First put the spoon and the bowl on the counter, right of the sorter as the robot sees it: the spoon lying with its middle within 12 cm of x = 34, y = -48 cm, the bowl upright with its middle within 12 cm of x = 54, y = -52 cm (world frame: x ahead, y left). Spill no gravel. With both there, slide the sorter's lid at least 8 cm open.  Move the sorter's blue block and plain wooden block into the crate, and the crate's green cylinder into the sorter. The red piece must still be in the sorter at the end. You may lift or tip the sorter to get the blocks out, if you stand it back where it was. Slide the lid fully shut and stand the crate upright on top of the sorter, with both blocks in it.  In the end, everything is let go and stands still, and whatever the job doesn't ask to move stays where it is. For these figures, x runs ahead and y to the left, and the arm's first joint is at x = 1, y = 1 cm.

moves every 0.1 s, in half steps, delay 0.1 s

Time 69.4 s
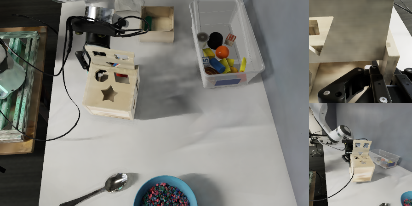C562 R449692368486568428402498518012e362574411

R526470479553514482490
R532468478553514481490
R536468477552514479490
R537472474551514477490
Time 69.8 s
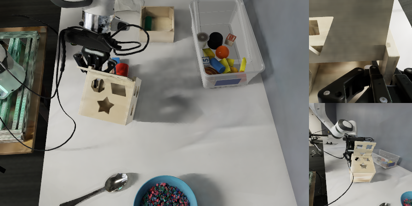C562 R449689364483587453404497529012e356573410

R539474473550514475490
R540478471548512474490
R542480470547512472490
R539484469546512470490
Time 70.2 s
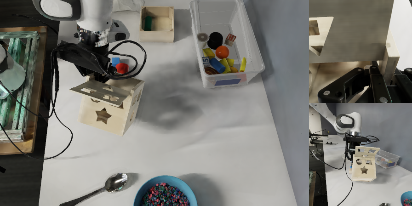C562 R450688362486596475407496537012e355573407

R539486469548512469490
R538490467547510468490
R540492466545508467490
R538498467543506467490
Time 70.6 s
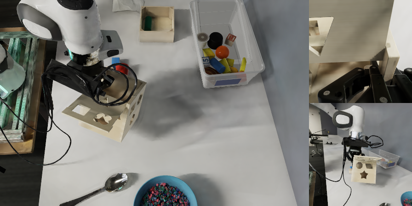C562 R451687360495600502410495543012e354573404

R538502467541504468490
R536504468539502469490
R533506469537502470490
R530506473536502472490
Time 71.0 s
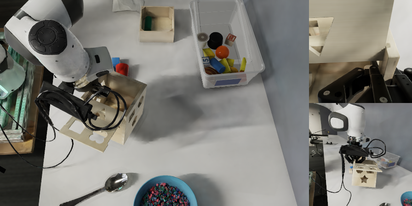C562 R452689358508597524411496545012e356573400

R526508474534500473490
R526514474524500479490
R526518474515500483490
R527516476507500486490
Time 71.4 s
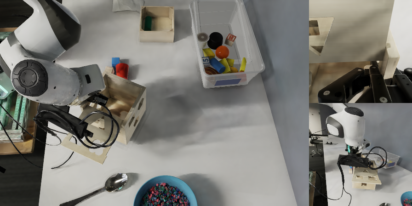C562 R452692357517590540411496545012e359574396

R526514479504500490490
R525510477501500491490
R524510475498500490490
R524504475498502490490
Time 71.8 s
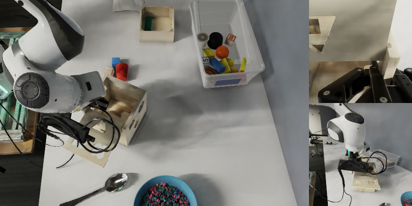C562 R453696358517588544410495544012e362574394

R524506475498502490490
R524510473496502491490
R522510474496502491490
R521510472496504491490
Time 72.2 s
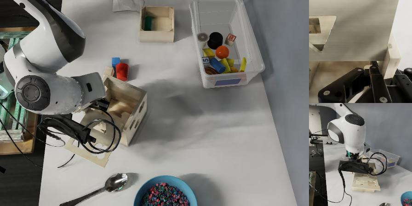C562 R453696358518588545410496544012e363574394

R521510472495504493490
R521510472495504493490
R519510473495504493490
R519510473495504493490
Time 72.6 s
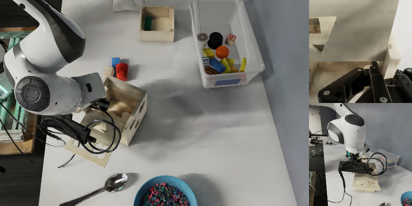C562 R453696358518588545410496544012e364574394

R518508475495502493490
R512506482
R506502489
R503500497
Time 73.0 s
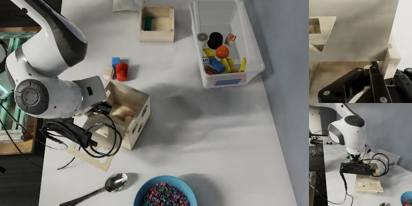C562 R456698354521588542411500545012e365575393

hold
hold
hold
R498500501500500500521
R498500501500500500520
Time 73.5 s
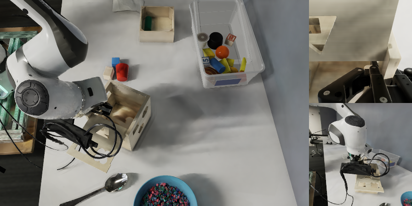C562 R456698354522588542411500545012e365575393

R498500501500500500520
R497500503501500502512
R495500504
R495500504
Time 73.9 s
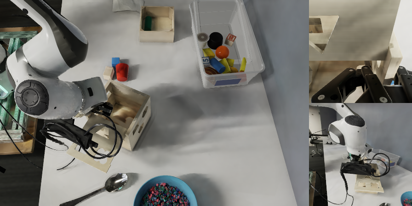C562 R456698354522588542411501545032e365575393

R495500504
R495500504
R495500504
R495500504
R495500504
R495500504
R490474491
R483448479
R477414460
R472388447
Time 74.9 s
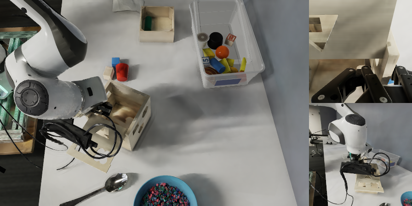C562 R455695353521588543410499545032e364575393

R488398481496498502508
R505418524494494507508
R517446551493492509506
R529470575490490513500
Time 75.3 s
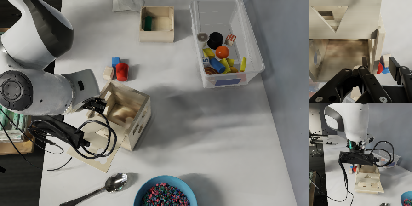C562 R454681352519589542410499543040e359574396

R535482581490490513500
R537486584488490513500
R527488560491492510500
R528488558490492508500
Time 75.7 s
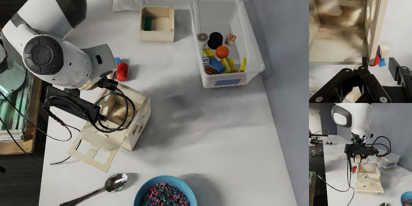C562 R459680364512591540408495538040e358573398

R531488559490492508500
R536488567489492511500
R531490554490494508500
R534490557489492509500
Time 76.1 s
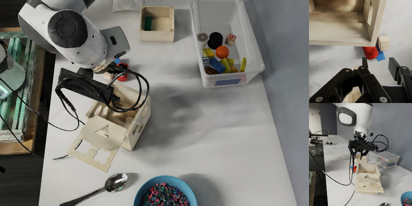C562 R463679374506593537406492534040e359573400

R536494561489492511500
R541494569489490511500
R535498555491492510500
R538500556492492512500
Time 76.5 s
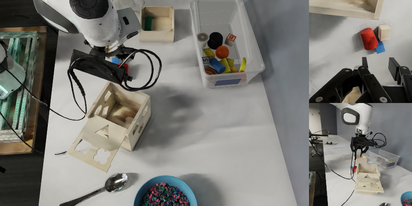C562 R467678385501594533405490530040e360573401

R541500559492492512500
R546500570490490513500
R540500555492492512500
R541500559492492512500
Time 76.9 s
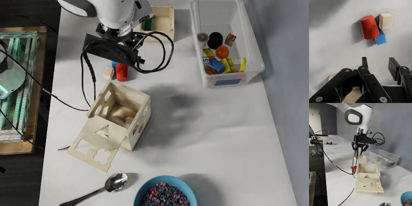C562 R472678395495595530404487526040e364574401

R545500562492492512500
R549500571490490513500
R542502556492492512500
R544506560492492512500
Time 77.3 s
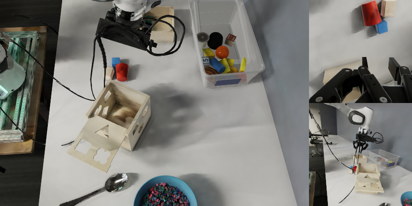C562 R477678407488596525404483521040e371575402

R547512561492492512500
R550514570490490513500
R542512556492492512500
R544518560492492512500
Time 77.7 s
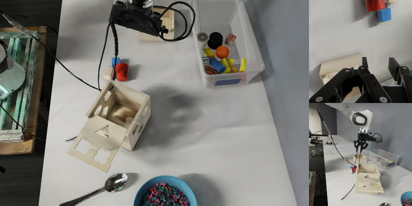C562 R481679416483596522404479518040e377577403

R547524561490490513500
R552530569490490513500
R545524557491492510500
R546532559492492512500
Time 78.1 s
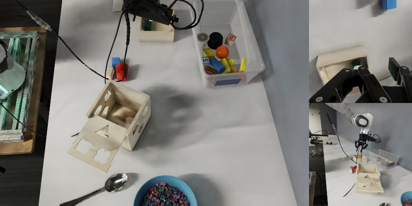C562 R485682425478596517404475514040e386580404

R546536559492492512500
R551542566490490513500
R544534553491492510500
R544538555491492510500
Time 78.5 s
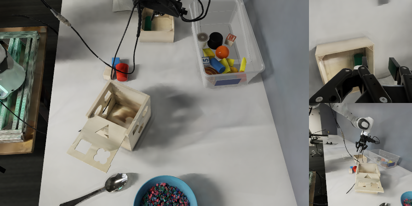C562 R490688436471595511405470510040e396586406

R544536553493492509500
R543534552493494509500
R539532549493494509500
R536528539495496509500
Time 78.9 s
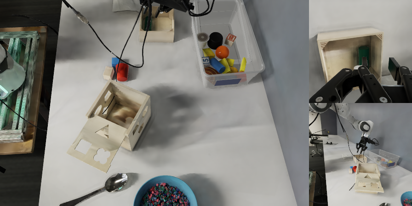C562 R493692442468594508406467508040e404591409

R533524532494496507500
R530518525495496504500
R526514522495498504500
R523512519495498504500
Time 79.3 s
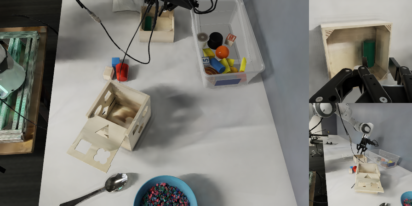C562 R496696447465593505407465506040e409597411

R520512518
R520512518
R518514518497498503500
R517512515
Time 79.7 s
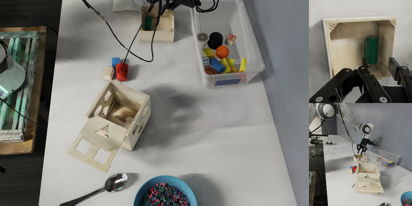C562 R497697450464593504407463505040e412599412

R515508509
R511506506
R510504503
R510502503
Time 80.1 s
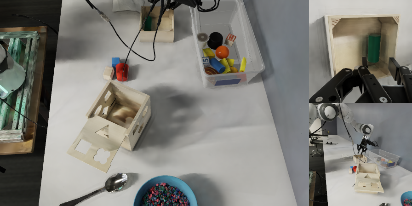C562 R498698451463593504407463505040e414601413

R507502501
R508502503
R505504502
R503502501
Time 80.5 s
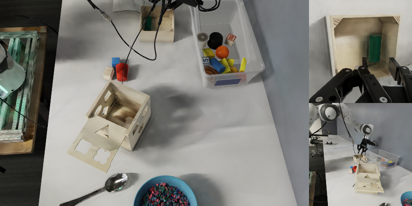C562 R499698451463593503407462505040e414602413

hold
hold
hold
hold
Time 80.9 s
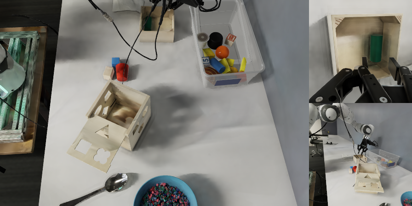C562 R499698451462593503408462505040e415603413

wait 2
R487524499
R478548498
R478548498
R476558499
R478556500500498496500
R480554499
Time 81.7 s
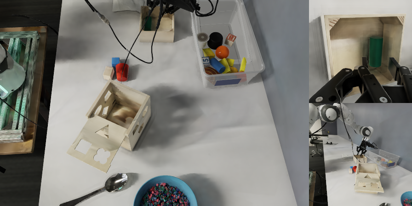C562 R496705451461592502408461505040e415603414

R482548499
R487536499
R488530498
R490526497
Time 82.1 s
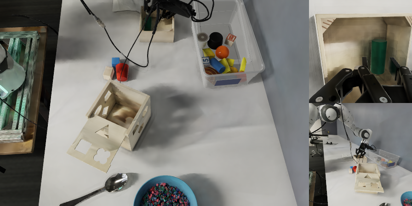C562 R494711451461592502408460505040e415603414

R490524497
R490524497
R490524497
R490524497
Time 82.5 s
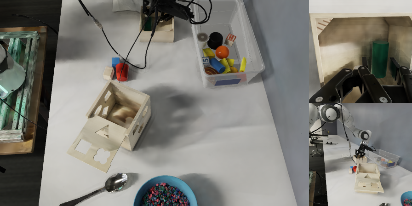C562 R492713451461592502408461505040e415603414

R493518499
R497512497
R499508498
R499506498
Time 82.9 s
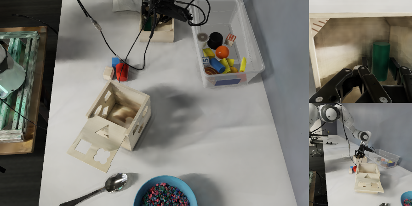C562 R492715451461592502408461505040e415603414

R499506498
R499506498
R497504497
R496500495
R496500495
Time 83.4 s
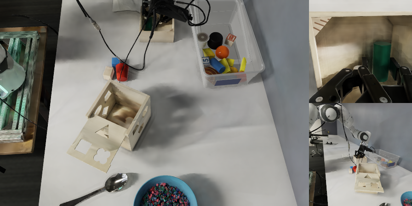C562 R492716452462593502408462505040e415603413

R496500495
R496500495
R498500494
R500500496
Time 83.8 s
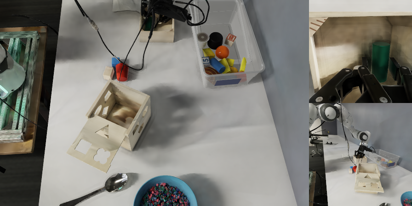C562 R491716452463593502407463505040e414602413

hold
hold
hold
hold
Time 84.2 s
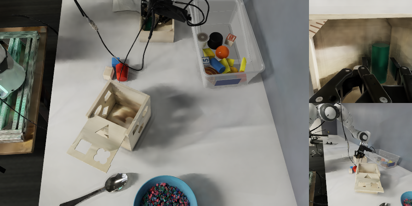C562 R491716451463593502407463504040e414602413

hold
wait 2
R501500502501500502460
R501500502501500502460
R501500502501500502463
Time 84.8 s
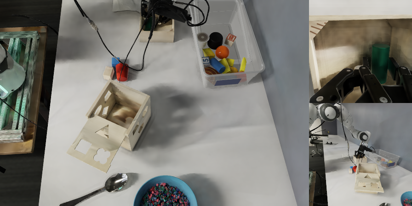C562 R491716451463593502407463504033e414602413

R500500504501500502472
R500500504501500502473
R500500504501500502473
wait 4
R502500504
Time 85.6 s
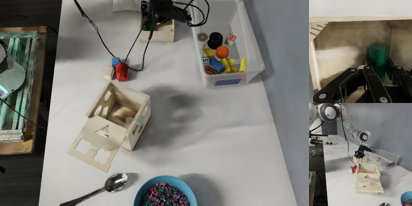C562 R491716451463593502407463504027e414602413

R502500504
R502500504
R502500504
hold
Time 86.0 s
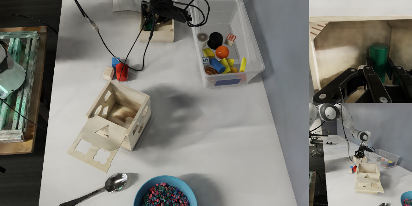C562 R491716451462593502408462504027e414602413

hold
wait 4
R510472498
R521444498
R522410476499498498490
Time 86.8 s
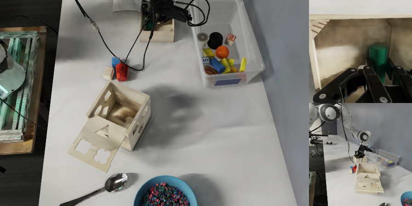C562 R492715451462592502408462504027e414602413

R520384455500496496490
R501382418501494491490
R482388388500492489490
R467412377498490490490
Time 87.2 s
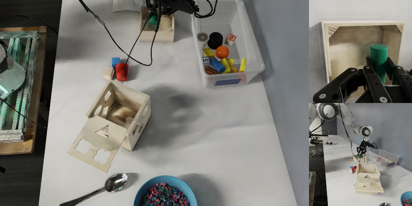C562 R496699445464593502407464501027e411598411

R452436379499490492490
R447454388497490493490
R452472420498494494490
R455480421497494493490
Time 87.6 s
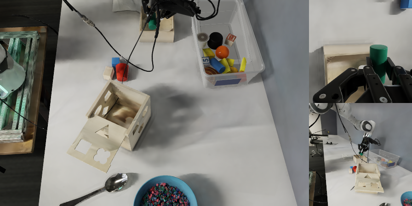C562 R493691431466594502406466497027e404591407

R459482417496492491490
R460482404497492488490
R467486420497494488490
R467484414497494486490
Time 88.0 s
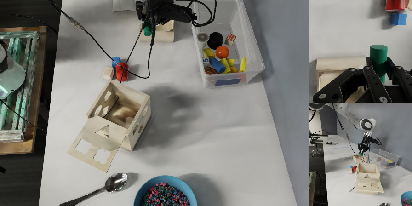C562 R489688421467594501406467494027e398587404

R464484411495492487490
R462482401495490487490
R467486420495492489490
R466484417495492487490
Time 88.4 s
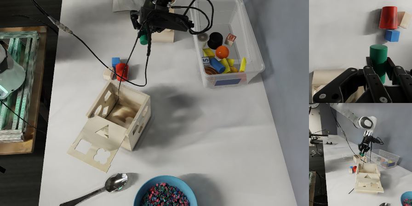C562 R486686410470595501405470491027e393584402

R466484412495492487490
R463482400495492487490
R467486420495494489490
R467484419495492487490
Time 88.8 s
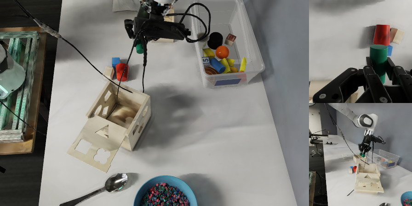C562 R483684399472596501405472488027e388581401

R467484414495492487490
R463482405495490487490
R468486422495492489490
R467484419495492489490
